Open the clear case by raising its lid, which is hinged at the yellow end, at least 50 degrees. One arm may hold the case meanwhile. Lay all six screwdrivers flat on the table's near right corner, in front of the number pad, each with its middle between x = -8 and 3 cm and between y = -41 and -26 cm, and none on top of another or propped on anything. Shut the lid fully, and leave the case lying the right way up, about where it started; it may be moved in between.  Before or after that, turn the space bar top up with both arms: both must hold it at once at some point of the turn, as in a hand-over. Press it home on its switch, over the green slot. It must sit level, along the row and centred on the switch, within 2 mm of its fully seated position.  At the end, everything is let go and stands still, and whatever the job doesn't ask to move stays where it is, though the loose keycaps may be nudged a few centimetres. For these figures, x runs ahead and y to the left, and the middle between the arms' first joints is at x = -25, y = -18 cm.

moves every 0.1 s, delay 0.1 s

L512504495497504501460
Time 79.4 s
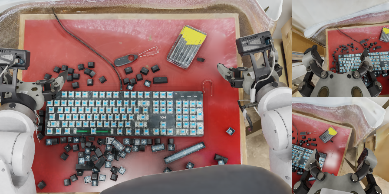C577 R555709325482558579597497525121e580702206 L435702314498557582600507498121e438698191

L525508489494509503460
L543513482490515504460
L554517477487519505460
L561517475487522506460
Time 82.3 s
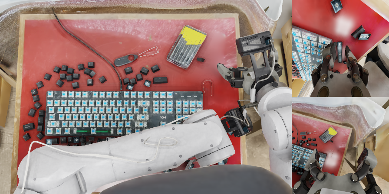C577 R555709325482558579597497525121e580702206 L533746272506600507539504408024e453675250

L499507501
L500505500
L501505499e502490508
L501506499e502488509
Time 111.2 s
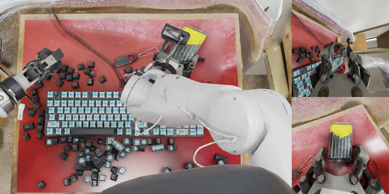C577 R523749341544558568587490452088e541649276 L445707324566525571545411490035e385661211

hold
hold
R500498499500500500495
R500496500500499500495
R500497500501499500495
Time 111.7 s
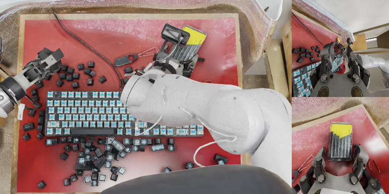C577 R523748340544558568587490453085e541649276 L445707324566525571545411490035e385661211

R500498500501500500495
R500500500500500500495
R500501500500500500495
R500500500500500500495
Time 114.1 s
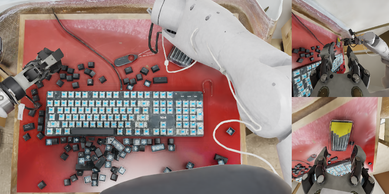C577 R525736344520597516591488460075e549632281 L445707324566525571545411490035e385661211

hold
hold
hold
hold
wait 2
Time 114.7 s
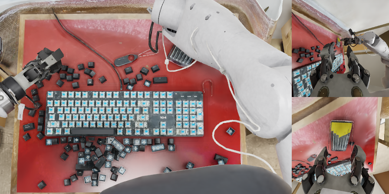C577 R524736344520597516591488460075e548632281 L445707324566525571545411490035e385661211

R500500500500500500514
R500500500500500500514
R495498493510502499509
R489496485519504499500
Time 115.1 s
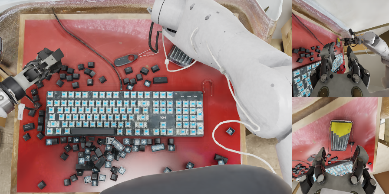C577 R524736345520596518591489460087e549631281 L445707324566525571545411490035e385661211

R485497474524504496500e503471499
R486499473530503492500e488484496
R489504474532501486500e476506494
R491509473532500483500
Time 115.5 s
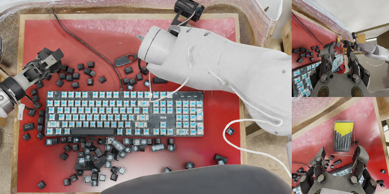C577 R520736341526584547588498453088e549626281 L445707324566525571545411490035e385661211

R492512476524500486500e475534493
R493513479515499490500e485533494
R496509489505500497500
R499503497
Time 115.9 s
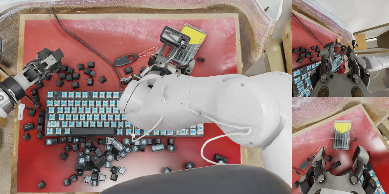C577 R518739333538562569588498453088e541635278 L445707324566525571545411490035e385661211

hold
hold
hold
R500505503500501500460
R501511507500501500460
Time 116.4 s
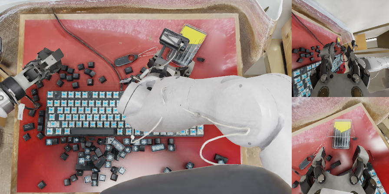C577 R518740333538562569588499452082e541637278 L445707324566525571545411490035e385661211

R504509511500501499460
R508503515500501499460e511512502
R509486519501501500464e517498506
R513476518500502501479
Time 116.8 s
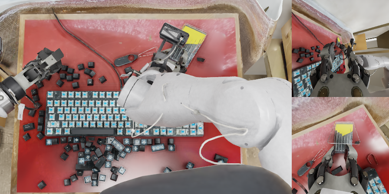C577 R519741338539561569588498452022e542639278 L445707324566525571545411490035e385661211

R513470523500500500494
R513472526
R516478530
R518483532
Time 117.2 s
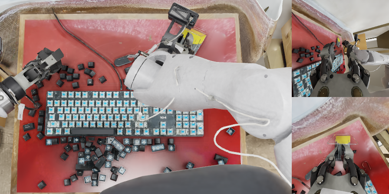C577 R523732347539562568588498452008e547633280 L445707324566525571545411490035e385661211

R517488528
R514493522
R500501501495501503500
R489507483490501506500
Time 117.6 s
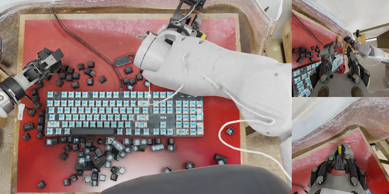C577 R528728356539564566587498451008e550631281 L445707324566525571545411490035e385661211

R479513473483500510500
R477518469477500513500
R481519475475502514500
R485519482475502514500e498505500
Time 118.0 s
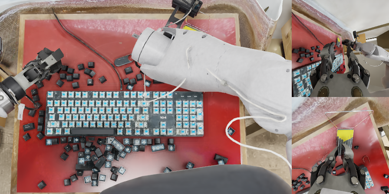C577 R518736343526587542588497452008e551630281 L445707324566525571545411490035e385661211

R488519487478502514500e494511499
R490518489480502512500
R495518494488501506500
R499518498496501502500
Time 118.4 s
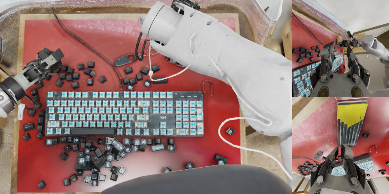C577 R514742339511598516587498450008e550634281 L445707324566525571545411490035e385661211

R499512497
R500505498
hold
hold
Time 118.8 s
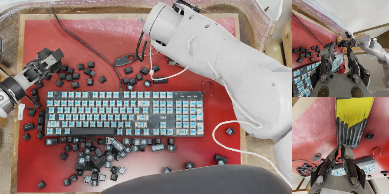C577 R514745339510598514586498450008e549639280 L445707324566525571545411490035e385661211

hold
R501502500
R501503500500501499500
R501504500
R500505500
R500505499
R500505499
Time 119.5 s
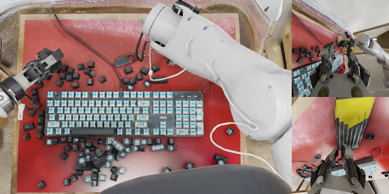C577 R514747339511598514586497449008e548640280 L445707324566525571545411490035e385661211

R500503500
Re495499499
R500502499e495498499
hold
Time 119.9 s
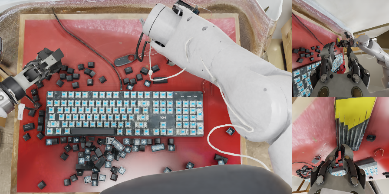C577 R514748339511598514586498449007e547641280 L445707324566525571545411490035e385661211

R500501498
R499501498
R500501498
hold
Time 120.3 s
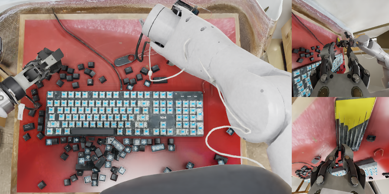C577 R514748339511598514586498449007e546641280 L445707324566525571545411490035e385661211

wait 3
R500500499500500500495
R500500499500500500495
hold
hold
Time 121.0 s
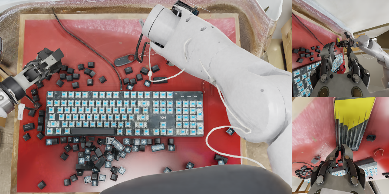C577 R514748339511598514586497449005e546640280 L445707324566525571545411490035e385661211

hold
R500500500500501500506
hold
hold
R501496502
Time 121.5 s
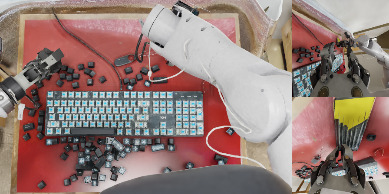C577 R514748339511598514586497449005e547640280 L445707324566525571545411490035e385661211

R501492503
R502485500
R502479498502499499500
R503478479508497496500
R503479461512495494500
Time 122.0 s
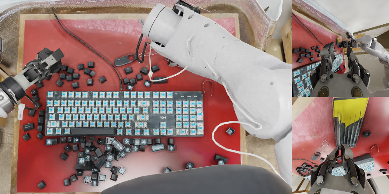C577 R515743337513598517586497449005e549633281 L445707324566525571545411490035e385661211

R503485436507490496500e515451498
R505489427503488498500e514460497
R510493423501487498500
R509496423500487499500
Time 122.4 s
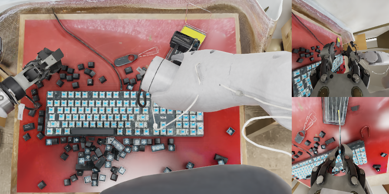C577 R517739312514595529592498461005e555617281 L445707324566525571545411490035e385661211

R508497423500487499500
R508497423500487499500e506500501
R507502430499488500500e504510503
R505508436497490501500
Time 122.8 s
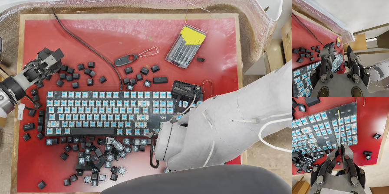C577 R521738281509594532598498478005e556613280 L445707324566525571545411490035e385661211

R505514447495491500500
R504519452494492500500
R504519467495495500500
R504516477496496500500e499520502
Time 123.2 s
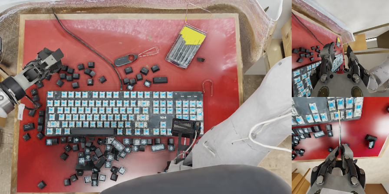C577 R522744260505596526599498489005e554620281 L445707324566525571545411490035e385661211

R502514490498498500500e502516502
R502513496498500499500
R501508502
R500503504
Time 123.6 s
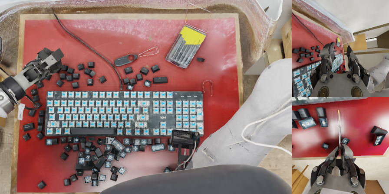C577 R523749255504598522600497492005e554626282 L445707324566525571545411490035e385661211

R500500504
R500500503
R500500503
R500500503
R500500503
R500500502
hold
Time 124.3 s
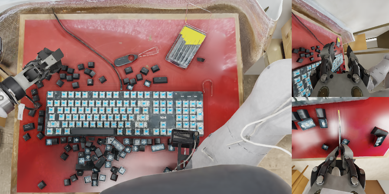C577 R523749255505597522600497492005e554627282 L445707324566525571545411490035e385661211

hold
hold
R500499501500500500514
hold
R500493501
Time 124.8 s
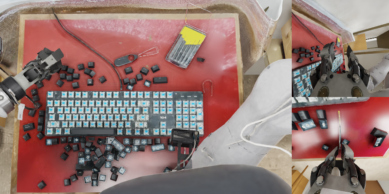C577 R523749256505597522600497492013e554626282 L445707324566525571545411490035e385661211

R500487501500500501492
R498481516501503501491
R498479530501506500495
R495479554502509501500
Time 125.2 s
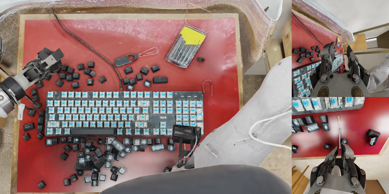C577 R523743261506597522599496489009e557620282 L445707324566525571545411490035e385661211

R493480570502512501500
R493487584502514501500e525493500
R492494588502515501500e519507502
R493499587501516501500
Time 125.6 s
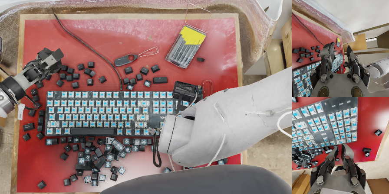C577 R521738287509597522597496475009e563615281 L445707324566525571545411490035e385661211

R492499585500515502500
R494501578500513502500
R494504571500511501500
R494513556498508501500
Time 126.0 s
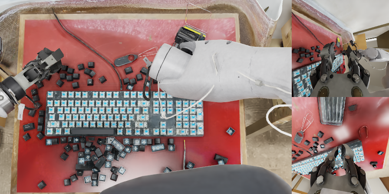C577 R518738319512598519590498456009e562622282 L445707324566525571545411490035e385661211

R495519547498506502500
R498519531498505501500
R498515521498503501500
R498509509e484513496
